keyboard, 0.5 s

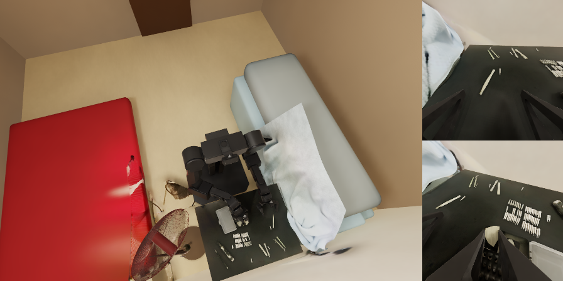R 244 1521 15, 54 54 -64, -78 3 -63, 24. L 424 1538 73, 27 37 -89, -96 1 -28, 99. Camera 1591, 0 92 38, 100 0 0

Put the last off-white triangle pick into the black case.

R> f6 k1 z15
